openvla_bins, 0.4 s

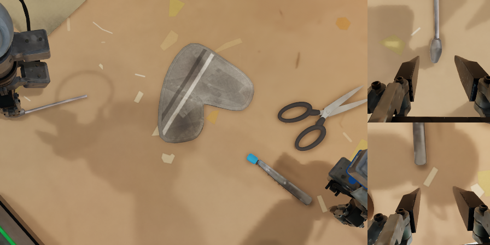R 285 145 895, -13 17 98, 62 -75 21, 40. L -334 -36 950, -16 32 93, 26 93 -27, 42. Camera 960, 0 -28 -96

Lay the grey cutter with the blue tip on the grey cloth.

89 109 133 128 128 133 100 128 128 128 128 128 128 105
